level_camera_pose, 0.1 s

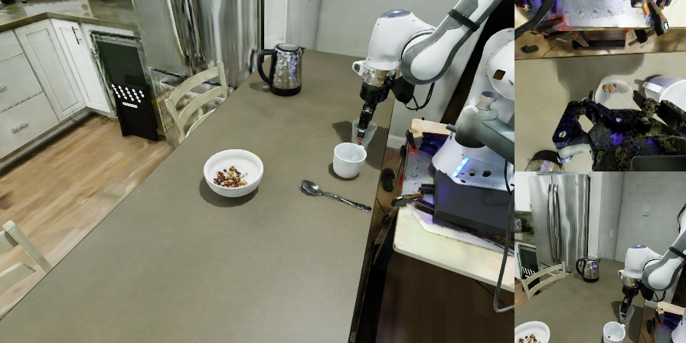R 338 555 818, 1 100 1, -44 1 -90, 88. Camera 620, 0 67 74, 100 0 0
R585639454501600501456501410088

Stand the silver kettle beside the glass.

R582639454500600501455501411088
